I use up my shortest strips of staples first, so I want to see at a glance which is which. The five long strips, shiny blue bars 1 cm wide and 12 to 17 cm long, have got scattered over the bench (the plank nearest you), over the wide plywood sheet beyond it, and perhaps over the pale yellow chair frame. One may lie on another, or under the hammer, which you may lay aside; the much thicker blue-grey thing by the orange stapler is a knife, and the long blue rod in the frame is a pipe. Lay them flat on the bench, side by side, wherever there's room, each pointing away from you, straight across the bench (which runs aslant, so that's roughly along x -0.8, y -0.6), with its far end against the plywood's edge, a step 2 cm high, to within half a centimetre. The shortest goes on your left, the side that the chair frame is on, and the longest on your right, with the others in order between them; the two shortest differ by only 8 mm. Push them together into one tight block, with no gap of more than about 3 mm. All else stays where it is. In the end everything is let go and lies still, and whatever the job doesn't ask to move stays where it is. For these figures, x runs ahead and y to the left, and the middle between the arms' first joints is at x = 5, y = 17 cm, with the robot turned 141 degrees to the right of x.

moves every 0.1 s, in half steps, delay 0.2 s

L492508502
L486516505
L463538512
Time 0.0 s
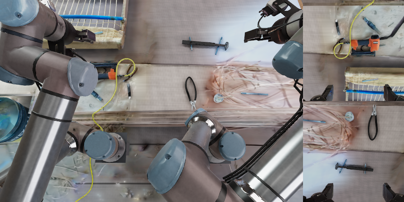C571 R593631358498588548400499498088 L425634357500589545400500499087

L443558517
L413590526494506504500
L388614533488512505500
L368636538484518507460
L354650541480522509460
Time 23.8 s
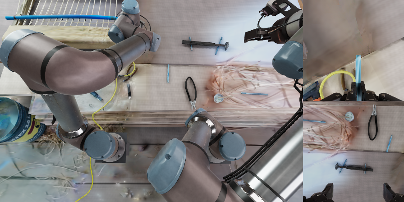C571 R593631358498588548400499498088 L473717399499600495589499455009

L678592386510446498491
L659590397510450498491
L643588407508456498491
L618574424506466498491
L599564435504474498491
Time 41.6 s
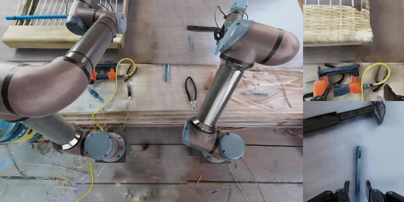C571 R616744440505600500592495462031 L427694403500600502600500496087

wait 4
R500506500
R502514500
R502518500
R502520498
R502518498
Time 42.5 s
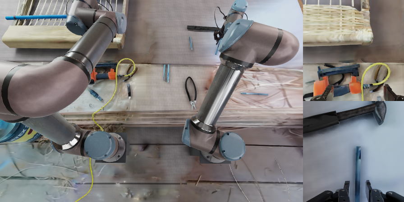C571 R616745440505600500592495462031 L427694403500600502600500496087

R502514498
R500510498500500500469
R500508498500500500469
R500506498500500500469
R500504498
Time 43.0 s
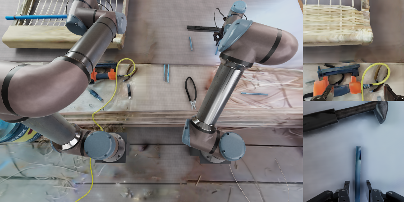C571 R616747440505600500592495462031 L427694403500600502600500496087

R500502498500500500480
R500502498500500500492
R500502498500500500492
R500490498500500500492
R500478498
R500444498
R500410498
R488364491500494502492
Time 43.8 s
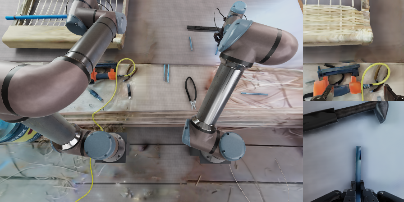C571 R616747440505600500592495462009 L427694403500600502600500496087

R477330483502490502492
R440326455502486502492
R405330429502484502492
R369366400500482502492
R344400378500482502492
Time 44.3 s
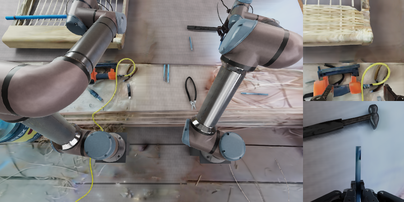C571 R614728437504600500593496464009 L427694403500600502600500496087

R328438366500480502492
R319466357502480502492
R315492355502480502492
R313510353502480502492
R315530353502482502492
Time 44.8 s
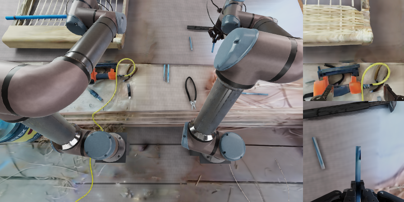C571 R591715420503600500596497474009 L427694403500600502600500496087

R317544353502482502492
R321560355502482502492
R323572357502480502492
R332584366502482502492
R340590372502482502492
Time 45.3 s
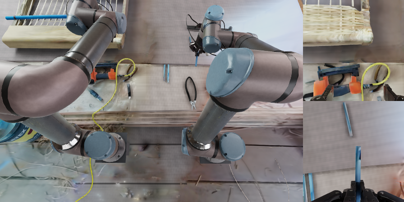C571 R563720398502600501599499484009 L427694403500600502600500496087

R357588385502484502492
R373584398502484502492
R394576415500488502492
R411566428500492502492
R434550447
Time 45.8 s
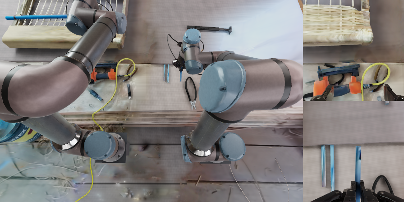C571 R540733380501600503600500493009 L427694403500600502600500496087

R452536460
R469522475
R481512485
R490506492
R494502496
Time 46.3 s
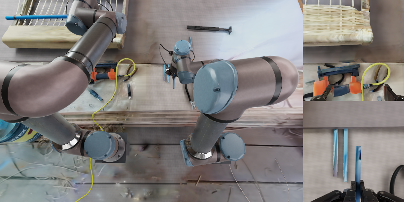C571 R530740372500600502600500495009 L427694403500600502600500496087

hold
hold
hold
hold
hold
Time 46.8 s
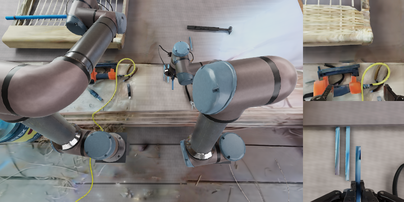C571 R529741371500600502600500495009 L427694403500600502600500496087

R502508508
R503516516
R504540536
R505558554
R505568564
R505574568
R505564564
R505556560
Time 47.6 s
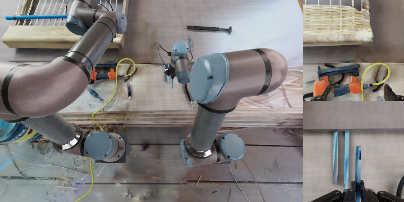C571 R530747376500600502600500495009 L427694403500600502600500496087

R504540548
R504526538
R503516526
R501508518
R501504512500500500514
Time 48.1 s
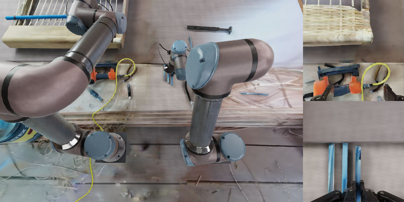C571 R530754384500600502600500495009 L427694404500600502600500496087

R502504506500500500509
R502502504500500500509
R502502502500500500509
hold
hold
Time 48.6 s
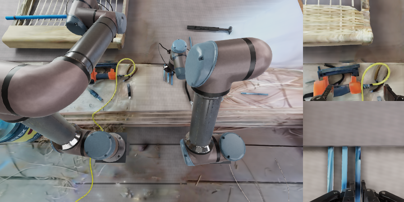C571 R530755386500600502600500495016 L427694404500600502600500496087

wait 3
R500488500
R500478500
R500444500
R500414500
R508372510500496498500
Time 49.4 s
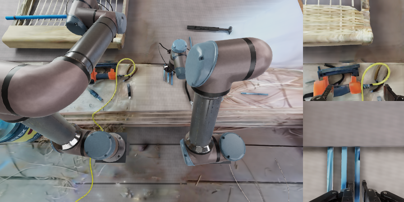C571 R530754386500600502600500495017 L427694404500600502600500496087

R517338521500494498500
R549340556498492498513
R578352588498490498513
R608396621498490498513
R627436644498488498513
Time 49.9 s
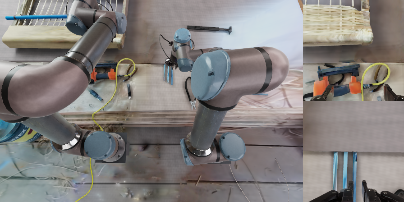C571 R533736389500600502600500497017 L427694404500600502600500496087

R635472653498490496500
R637502655496490496500
R627518642496490496500
R616528630496492498500
R597530607498494498500
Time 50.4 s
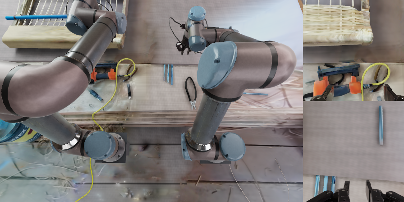C571 R550727410502600501600498503031 L427694404500600502600500496087

R580530590
R559524565
R544518548
R529512529
R517508517
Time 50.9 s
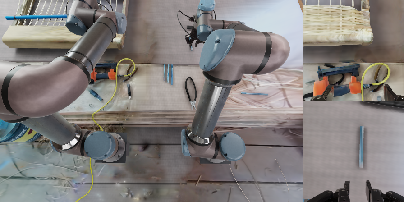C571 R564731426503600500600497506031 L427694404500600502600500496087

R510504508
R504502504
hold
hold
hold
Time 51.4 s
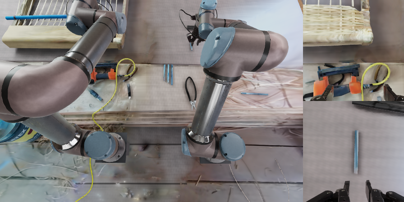C571 R567732429503600500600497506031 L427694404500600502600500496087

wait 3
R498504506
R497510514
R496524540
R495538564
R494552582
R494562594
R494566584
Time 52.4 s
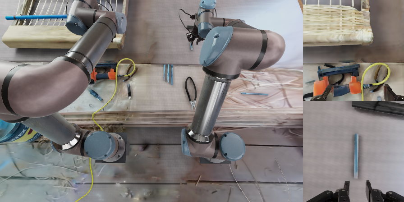C571 R567734433503600500600497506031 L427694404500600502600500496087

R495568570
R498558548
R499548528
R499532516
R500520508
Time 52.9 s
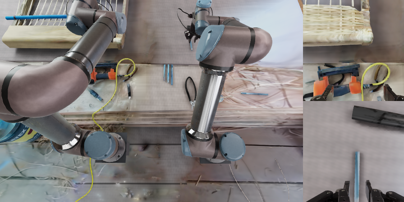C571 R566743444503600500600497506031 L427694404500600502600500496087

R500510506
R500506504
hold
hold
hold
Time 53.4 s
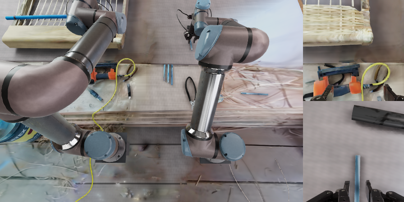C571 R566747446503600500600497506031 L427694404500600502600500496087

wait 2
R500504500
R500512500
R500516500
R500520498
R500518498
R500514498
R500512498500500500470
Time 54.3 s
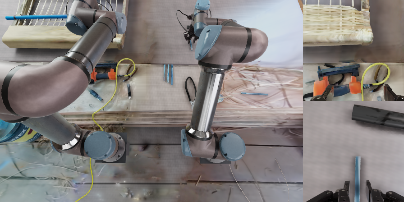C571 R566748446503600500600497506031 L427694404500600502600500496087

R500508498500500502470
R500506498500500502470
R500506498
R502504496498500500481
R502504498498500500492
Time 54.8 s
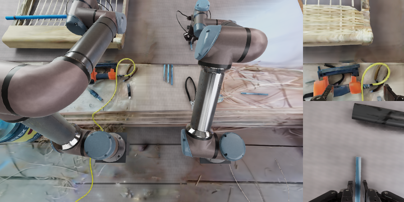C571 R566750446502600501600498506014 L427694403500600502600500496087

R502504496498500500492
R502502496498500500492
R502502498
R502502498
R502492498
R502482498
R502448498
R502416498
R492370492502502500492
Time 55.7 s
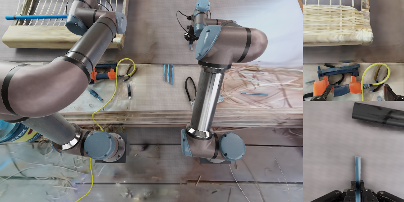C571 R566750446502600500600498506009 L427694403500600502600500496087

R483336481
R455332444504506500492
R428338410504506500492
R402374373502506500492
R383408350502506502492
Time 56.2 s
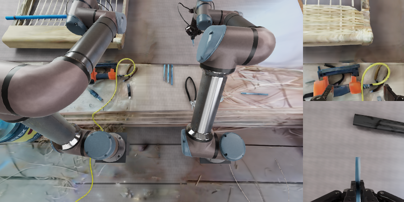C571 R565732443502600500600498505009 L427694403500600502600500496087

R372446334502506502492
R364476323502506502492
R362502321502506502492
R360522319502506502492
R362540321502506500492
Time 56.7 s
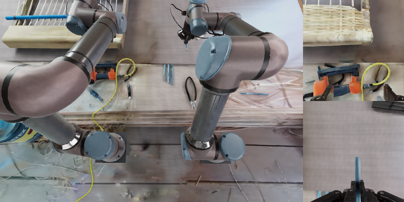C571 R547719421501600500600499502009 L427694403500600502600500496087

R364554323504506500492
R372568332504506500492
R381576342504506502492
R395576361502506502492
R406574375502506502492
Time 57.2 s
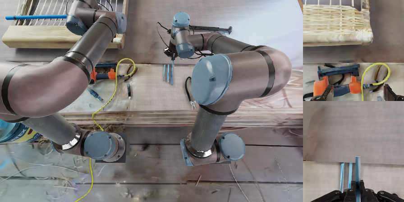C571 R527726395501600501600499499009 L427694403500600502600500496087

R423564398
R434556415
R451544436
R464532452
R477520471
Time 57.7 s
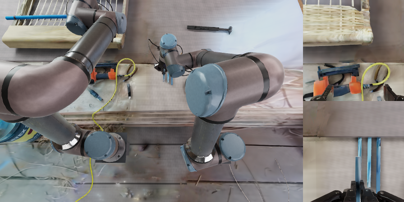C571 R514737377500600502600500496009 L427694403500600502600500496087

R487512483
R492506492
R494502496
R496500498
hold
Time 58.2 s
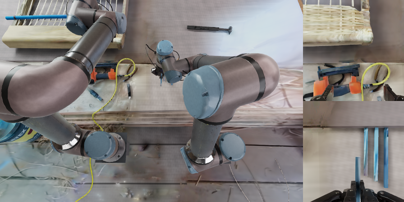C571 R510740372500600502600500496009 L427694403500600502600500496087

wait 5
R502504508
R501510514
R502526534
R503542554
R503554570
R504562578
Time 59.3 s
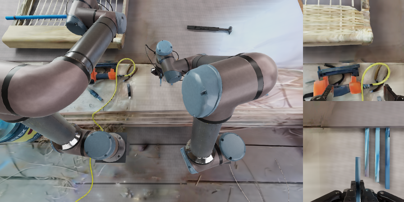C571 R510741373500600502600500496009 L427694403500600502600500496087

R502560578
R502558576
R503548566
R503538558
R504528544
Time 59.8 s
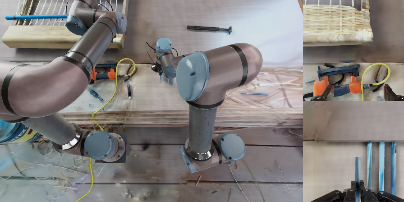C571 R510750384500600502600500496009 L427694403500600502600500496087

R502518534
R503512524
R501506516
R502504510500500500514
R502504504500500500509
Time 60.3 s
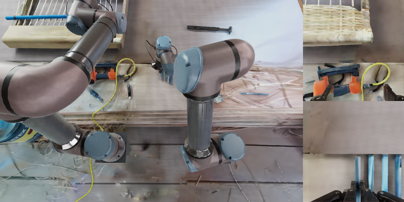C571 R510754390500600503600500496009 L427694403500600502600500496087

R502502502500500500509
R502502502500500500509
hold
hold
hold
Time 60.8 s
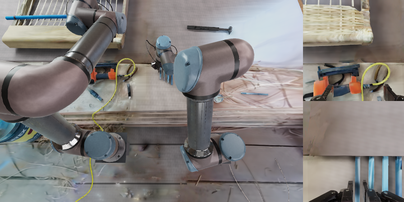C571 R510754391500600503600500496018 L427694403500600502600500496087

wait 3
R500488500
R500476500
R500440498500502500500
R500406500500504500500
R502360498500518500500
R504324498500534500500
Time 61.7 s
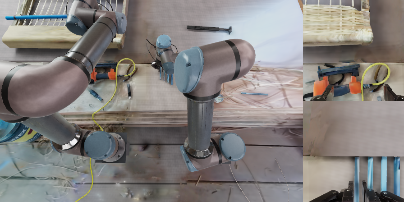C571 R511752391500600502600500496017 L427694403500600502600500496087

R518296493500546500514
R535280488500556500514
R567284475500560500514
R598292467500564500514
R636322452502564500500
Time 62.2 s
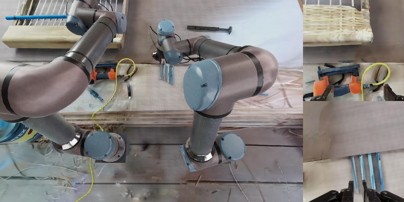C571 R512726391500600502598500478022 L427694403500600502600500496087

R665352444502566500500
R692394431502566500500
R708428426500566500500
R718462422500564500500
R724486421500564500500
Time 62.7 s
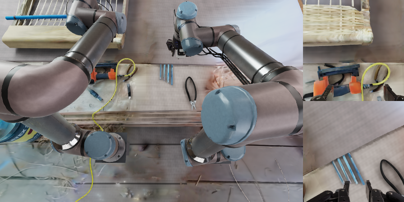C571 R533700385501600503585501447031 L427694403500600502600500496087

R726508421500564500500
R726524419500564500500
R724540421502566500500
R722552420502566500500
R718568422502566500500
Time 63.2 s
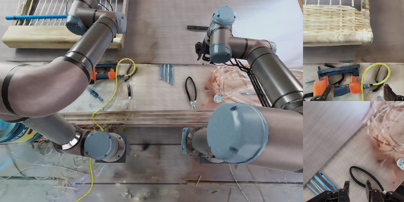C571 R567698374502600503563501422031 L427694403500600502600500496087

R714578424502566500500
R710592426502564500500
R706602426502564500500
R696610429502562502500
R685614433502562502500
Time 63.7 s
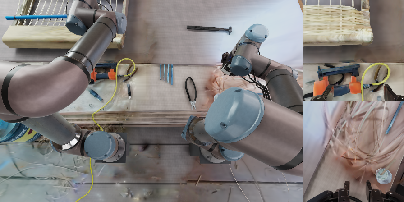C571 R601708363503600503533502406031 L427694403500600502600500496087

R665610440502556502500
R649604445502552500500
R622588454500536500500
R602576461500524500500
R576558470500514500500
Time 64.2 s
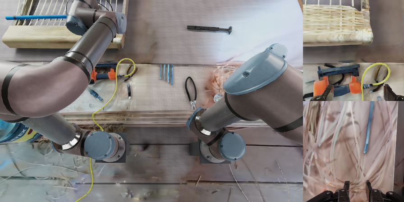C571 R628724354503600503503503400031 L427694403500600502600500496087

R555542477500506500500
R533528486
R518516491
R508510494
R502506496
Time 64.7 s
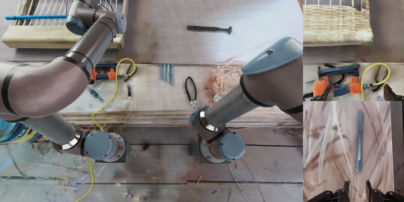C571 R639733350504600503495503400031 L427694403500600502600500496087

hold
hold
hold
hold
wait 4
R512502501
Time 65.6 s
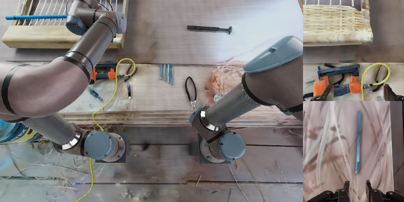C571 R640734349504600503495503400031 L427694403500600502600500496087

R524506499
R556520497
R588530494
R613544491500502500500
R629554490
R619560492
R604562493
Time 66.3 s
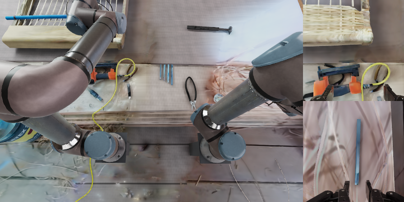C571 R649737348503600503495503400031 L427694404500600502600500496087

R574554496
R548546496
R528532497
R514520499
R508512500
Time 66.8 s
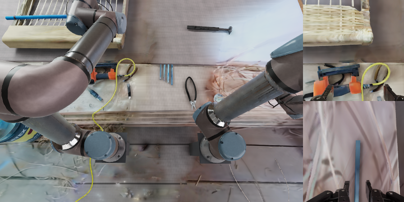C571 R662746347503600503494503400031 L427694404500600502600500496087

R506506500
R504502502
hold
hold
hold
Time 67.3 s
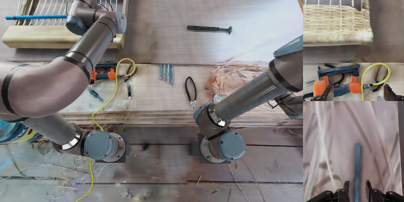C571 R664748347503600503494503400031 L427694404500600502600500496087

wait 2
R498506500
R500514500
R500518500
R498522500
R498518500
R498514500
R498510500500502500469
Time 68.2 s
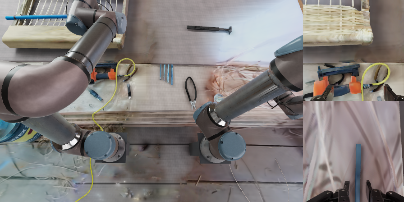C571 R664749347504600503494503400031 L427694404500600502600500496087

R498506498500502500469
R498504498500500500469
R496504498
R498504498500500500481
R498502500500500500492
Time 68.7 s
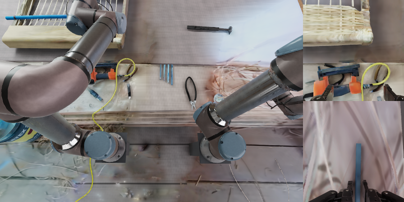C571 R664750347504600503494503400014 L427694404500600502600500496087

R498502500500500502492
R498502500500500502492
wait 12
R498492500
R498480500
R498446500
R500412500500496500492
R496366502498480498492
